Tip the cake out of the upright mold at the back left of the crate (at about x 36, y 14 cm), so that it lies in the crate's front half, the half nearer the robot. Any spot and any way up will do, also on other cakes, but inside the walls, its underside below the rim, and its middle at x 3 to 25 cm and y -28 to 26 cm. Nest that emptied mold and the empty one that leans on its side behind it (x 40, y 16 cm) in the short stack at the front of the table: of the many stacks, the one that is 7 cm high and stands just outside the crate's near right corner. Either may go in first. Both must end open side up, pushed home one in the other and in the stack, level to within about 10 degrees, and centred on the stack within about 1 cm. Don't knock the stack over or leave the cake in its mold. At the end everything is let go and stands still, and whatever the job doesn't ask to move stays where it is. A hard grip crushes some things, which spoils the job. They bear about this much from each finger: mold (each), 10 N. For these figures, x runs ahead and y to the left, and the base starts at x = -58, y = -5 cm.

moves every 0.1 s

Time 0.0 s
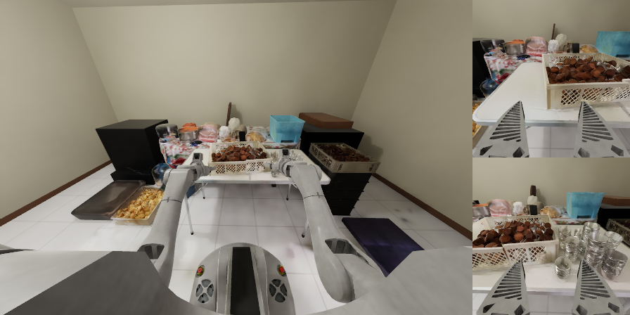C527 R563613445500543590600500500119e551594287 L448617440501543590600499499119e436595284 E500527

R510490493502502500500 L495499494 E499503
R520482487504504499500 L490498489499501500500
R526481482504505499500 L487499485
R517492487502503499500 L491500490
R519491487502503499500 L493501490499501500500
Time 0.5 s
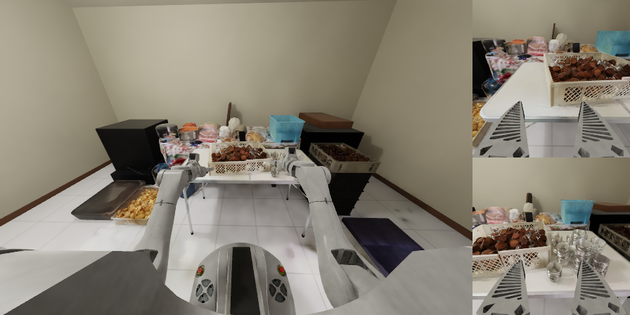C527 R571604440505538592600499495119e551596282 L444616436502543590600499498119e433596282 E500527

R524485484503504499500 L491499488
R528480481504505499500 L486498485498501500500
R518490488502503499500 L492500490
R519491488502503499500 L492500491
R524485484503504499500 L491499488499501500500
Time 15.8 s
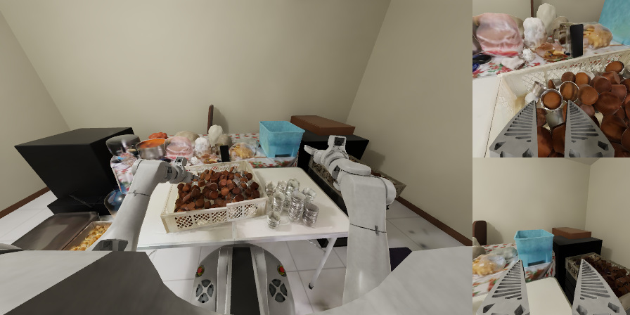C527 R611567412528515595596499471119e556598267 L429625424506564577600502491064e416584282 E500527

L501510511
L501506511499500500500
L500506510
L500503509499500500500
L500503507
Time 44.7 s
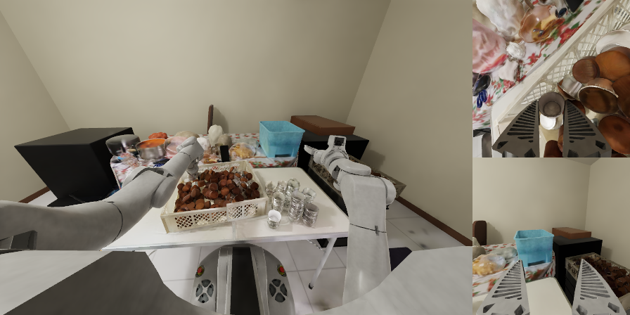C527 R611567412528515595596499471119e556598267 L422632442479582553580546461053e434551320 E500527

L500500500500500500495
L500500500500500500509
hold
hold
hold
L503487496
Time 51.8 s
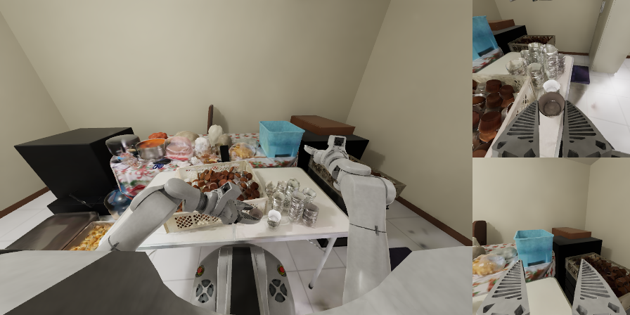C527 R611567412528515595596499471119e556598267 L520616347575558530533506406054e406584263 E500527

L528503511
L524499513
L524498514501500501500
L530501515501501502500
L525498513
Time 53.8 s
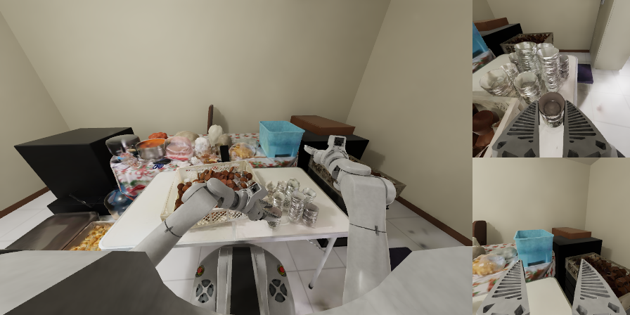C527 R611567412528515595596499471119e556598267 L543625357574560530530510405056e421587280 E500527

L500502500500500500511
L500501499500500500506
hold
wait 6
L491488496
L481476493
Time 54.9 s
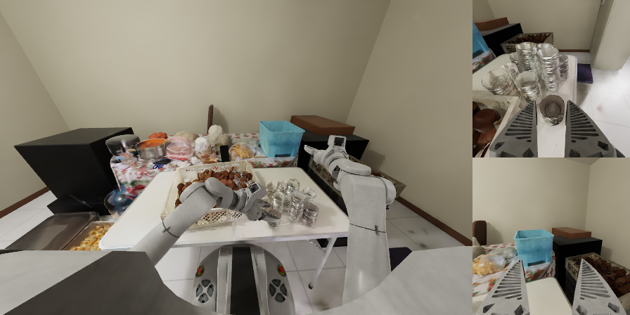C527 R611567412528515595596499471119e556598267 L541622356574560530530510405064e419587279 E500527

L473471490
L470473487
L466476485
L463478484
L478489488
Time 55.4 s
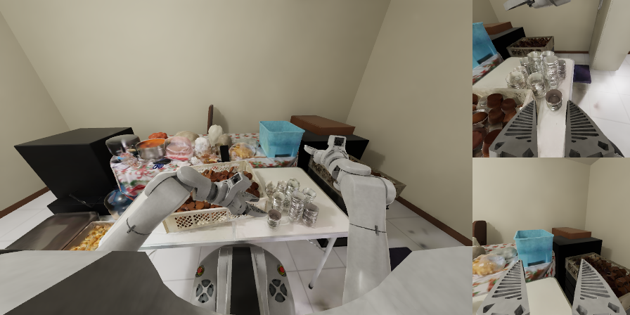C527 R611567412528515595596499471119e556598267 L525609351574560531531511405064e409583274 E500527

L493499493
L500500497
hold
hold
hold
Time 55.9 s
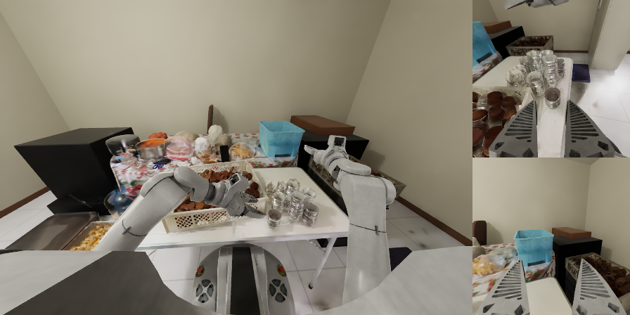C527 R611567412528515595596499471119e556598267 L524609350574560530530510405064e408582273 E500527

hold
hold
hold
hold
hold
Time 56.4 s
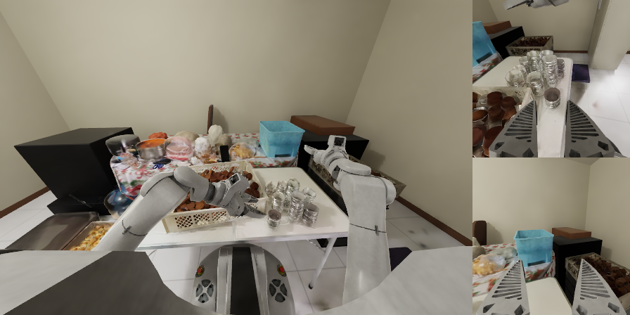C527 R611567412528515595596499471119e556598267 L524609350574560530530510405064e408582273 E500527

hold
hold
hold
hold
hold
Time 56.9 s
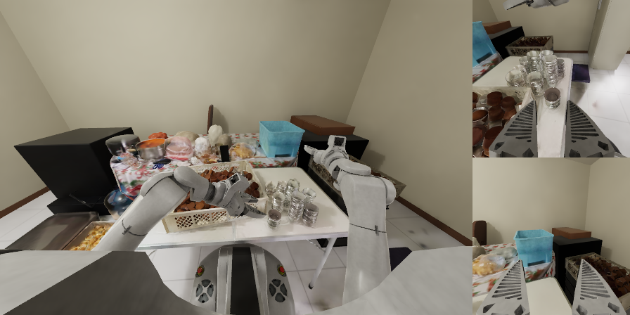C527 R611567412528515595596499471119e556598267 L524609350574560530530510405064e408582273 E500527

hold
hold
hold
hold
hold
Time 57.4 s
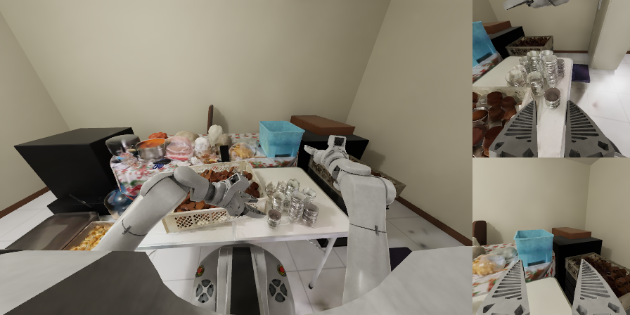C527 R611567412528515595596499471119e556598267 L524609350574560530530510405064e408582273 E500527

done
